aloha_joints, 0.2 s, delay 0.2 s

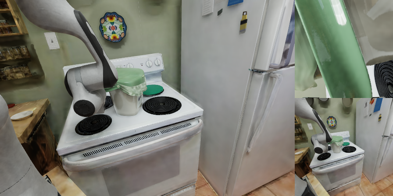R joints 8 9 5 -158 149 109 -33, 444 197 182, 73 67 -11, -16 0 -99, 45. Camera 33 -436 438, 70 57 -43, 59 -80 -9
[0.146, 0.156, 0.087, -2.749, 2.602, 1.902, -0.569, 0.58]

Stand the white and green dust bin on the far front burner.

[0.147, -0.082, 0.104, -2.760, 2.553, 2.154, -0.025, 0.60]
